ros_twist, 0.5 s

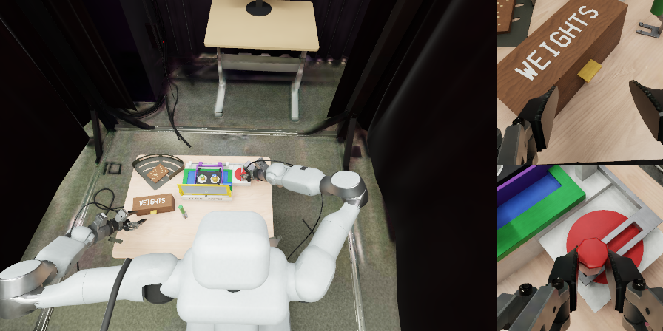R 585 -6 94, 39 48 -79, 78 -63 0, 23. L 329 483 108, 56 -44 -70, -62 -78 -1, 59. Camera -104 -27 1366, 51 0 -86, 3 -100 2

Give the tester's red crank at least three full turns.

right_twist: {linear: {x: 0.000, y: 0.000, z: 0.000}, angular: {x: 0.00, y: 0.00, z: 0.00}}
right_gripper: {position: 0.008}
left_twist: {linear: {x: -0.010, y: 0.008, z: 0.013}, angular: {x: 0.00, y: 0.00, z: 0.00}}
left_gripper: {position: 0.060}
